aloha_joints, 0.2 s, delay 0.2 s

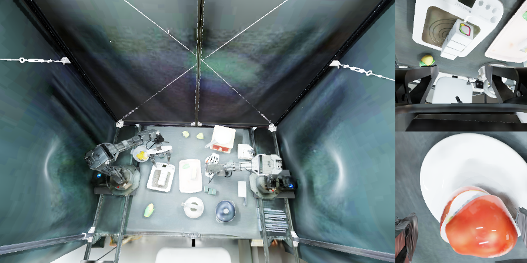R joints -6 15 18 -25 67 -152, 123 -116 56, 38 -18 -90, -85 31 -42, 63. L joints 43 -2 27 -33 86 -58, 75 206 149, -61 -12 -78, 29 -95 -8, 63. Camera -218 7 1238, 44 -1 -90, 2 -100 2
[0.750, -0.029, 0.470, -0.570, 1.503, -1.013, 0.97, -0.111, 0.262, 0.317, -0.442, 1.172, -2.657, 0.97]

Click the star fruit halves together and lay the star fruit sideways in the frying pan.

[0.731, -0.005, 0.435, -0.417, 1.363, -0.936, 0.98, -0.098, 0.169, 0.256, -0.389, 1.319, -2.606, 0.99]
